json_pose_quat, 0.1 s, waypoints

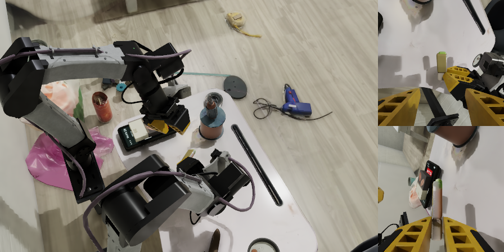R 258 47 355, -2 85 -53, 33 -49 -81, 12. L 251 124 429, 26 -45 -85, 55 -66 51, 55. Camera 73 -411 1346, 20 49 -85, 92 -38 0
{"right": {"position": [0.258, 0.047, 0.355], "rotation": [0.482, -0.861, -0.148, -0.073], "gripper": 0.012}, "left": {"position": [0.251, 0.124, 0.429], "rotation": [0.266, 0.909, 0.316, 0.048], "gripper": 0.055}}

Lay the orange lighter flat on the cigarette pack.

{"right": {"position": [0.245, 0.059, 0.379], "rotation": [0.521, -0.841, -0.133, -0.063], "gripper": 0.006}, "left": {"rotation": [0.262, 0.912, 0.311, 0.048], "gripper": 0.054}}
